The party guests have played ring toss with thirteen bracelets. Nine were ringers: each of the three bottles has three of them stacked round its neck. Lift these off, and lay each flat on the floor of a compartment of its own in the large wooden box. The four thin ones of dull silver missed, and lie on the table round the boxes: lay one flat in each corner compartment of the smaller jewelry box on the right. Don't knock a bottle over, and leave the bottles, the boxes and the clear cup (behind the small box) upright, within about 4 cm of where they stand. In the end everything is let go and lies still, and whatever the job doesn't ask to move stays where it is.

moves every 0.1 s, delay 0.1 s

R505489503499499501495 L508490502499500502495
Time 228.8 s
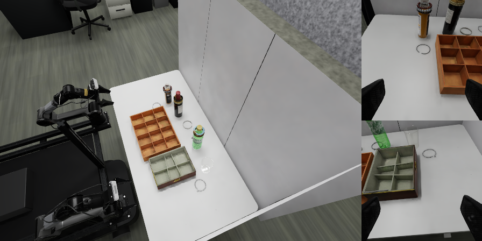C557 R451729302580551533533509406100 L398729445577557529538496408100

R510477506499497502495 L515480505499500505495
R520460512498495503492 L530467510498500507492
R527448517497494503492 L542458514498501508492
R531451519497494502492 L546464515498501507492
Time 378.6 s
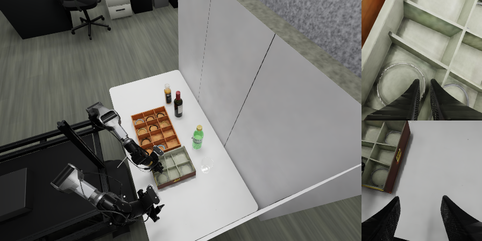C557 R481734294549579536558501419050 L477775348540591507567476429012

L500502499
L500502499
hold
L500490498
L501478498
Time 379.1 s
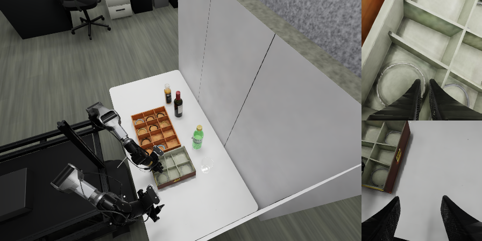C557 R481734294549579536558501419050 L477775348540591507566476429010

L505460501498503498495
L508446504496505496495
L516455515497509495495
L525471527499511495500
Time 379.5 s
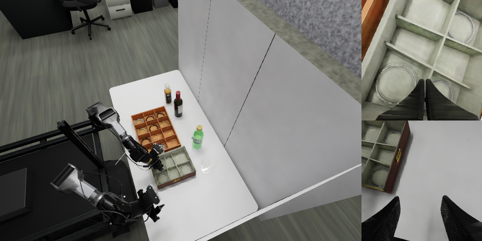C557 R481734294549579536558501419050 L479765347544590503563472427001

L528487534501513495500
L530495536501513495500
L530496535501514494506
L529494532500514494500
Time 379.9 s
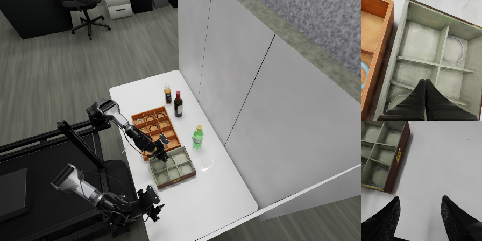C557 R481734294549579536558501419050 L487760358548588498551471419000

L529493531500515494500
L530493532500515493500
L529493532500515493500
L530493532501514493500
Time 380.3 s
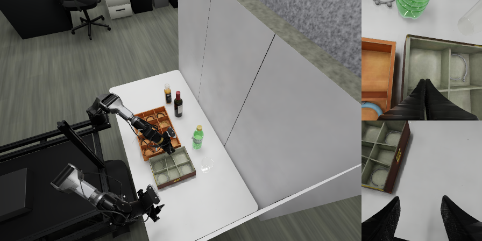C557 R481734294549579536558501419050 L497760369552585491535469412000

L530493532501514493500
L529492532500514493500
L529493532500515493500
L530494533501515493500
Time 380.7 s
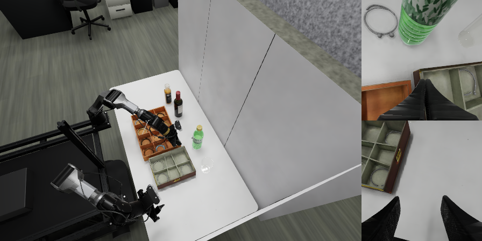C557 R481734294549579536558501419050 L506760380555582484519469407000

L531495532501514493500
L533495530501514492500
L534496530500514492500
L535496529500514492500
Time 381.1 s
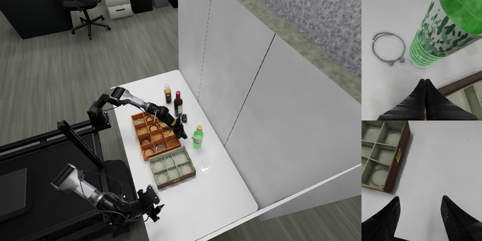C557 R481734294549579536558501419050 L516759390557579476501470405000

L536499527501514493500
L535504525501515494500
L531507522501514496500
L520516514500510498500
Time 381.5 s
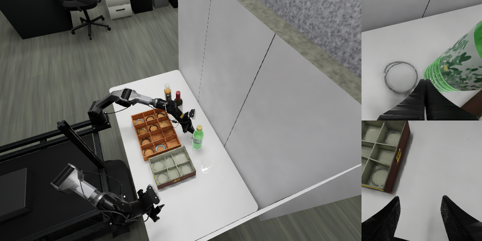C557 R481734294549579536558501419050 L528760399558574467484471406000

L510522507500506501500
L505523503500504501500
L503519501499503501500
L503513502499502500500
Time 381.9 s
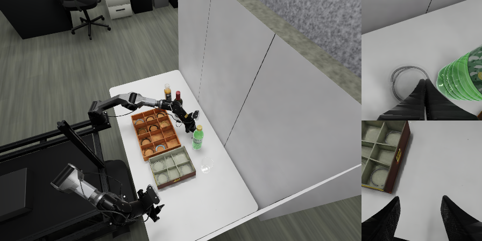C557 R481734294549579536558501419050 L532768402555575464477472407000

L503505503
L503503503499501500500
L503503503
L502504503
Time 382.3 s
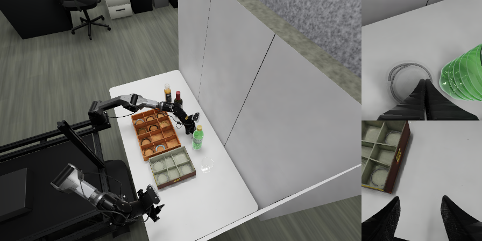C557 R481734294549579536558501419050 L532772401554576463476472407000

L501506504
L502506504
L502507503498500500500
L502505504
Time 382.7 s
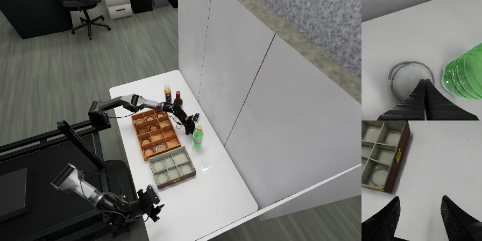C557 R481734294549579536558501419050 L532774401553576463475472407000

L503501504
L504496504
L504495503
L503495503
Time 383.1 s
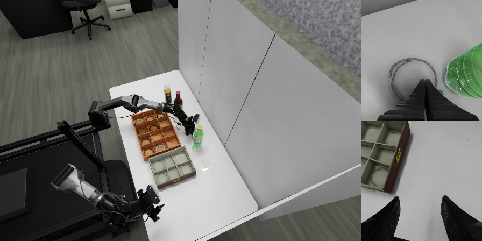C557 R481734294549579536558501419050 L532776402552577463475472407000

L503496503
L503496503
L503496503
L503496503
L502496503
L502496503
L503496503
L503496503
L503496503
L503496503
L503496503
L503496503
L502496503
L502496503
L502496503
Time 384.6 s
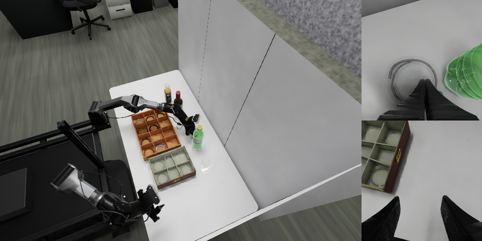C557 R481734294549579536558501419050 L532776401552576462475471407000

L502497503
L502497503
L502497502
L502497502
L502496502
L502497502
L502506503
L502515505500500500500
L502520505
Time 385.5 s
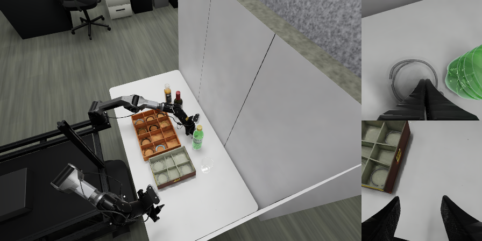C557 R481734294549579536558501419050 L532777402553576462475471407000

L501521504
L503511503
L503503503
L497503505499500502500
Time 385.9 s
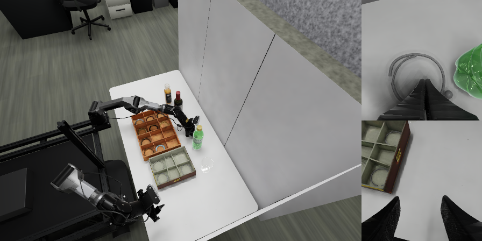C557 R481734294549579536558501419050 L532782402552577462475472408000

L491504506499501505500
L486504508499502506500
L481504508500503508500
L479504508500503507500
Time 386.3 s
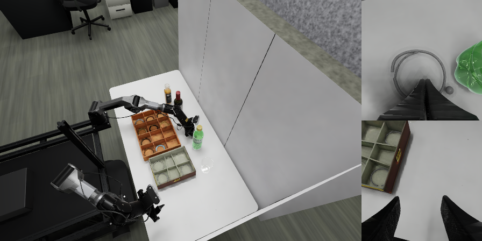C557 R481734294549579536558501419050 L530782403550578462475471408000

L477504508500503506500
L478504508499502504500
L480504508
L487503506
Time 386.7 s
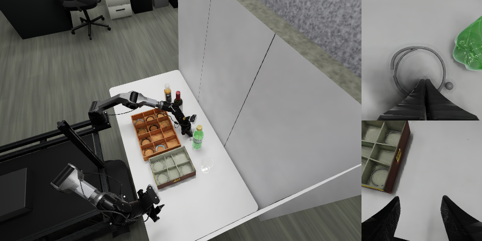C557 R481734294549579536558501419050 L523782405544580460474469409000

L493503504
L497503503
L498503503
L499493502
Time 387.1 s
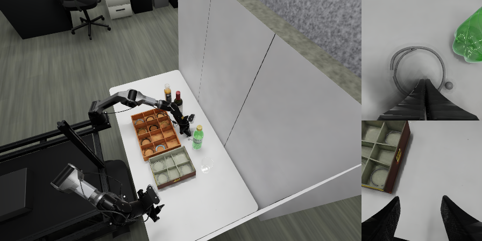C557 R481734294549579536558501419050 L521782406544580460474469409000

L500484502
L503480505504497501524
L507476508508495500524
L510481511513493499513
L509488509514493500500
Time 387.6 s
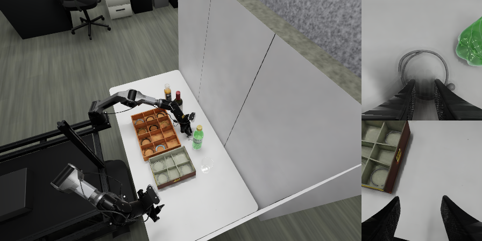C557 R481734294549579536558501419050 L523778408545583467477474406023

L506493506512494500500
L504499506510494501500
L503503507510495502500
L504503507510494502500
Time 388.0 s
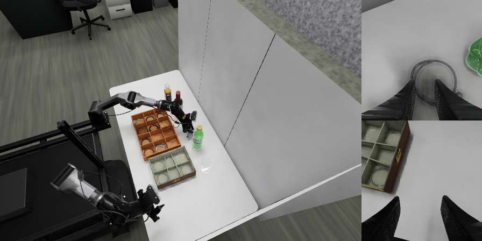C557 R481734294549579536558501419050 L526776411547586482483488402024

L503502505507496501500
L502501504506496501500
L502501504506497501500
L501500502505497501500
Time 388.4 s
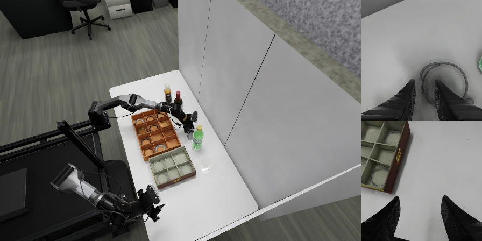C557 R481734294549579536558501419050 L527776413547588491488497401024

L500500500503499501500
hold
hold
hold
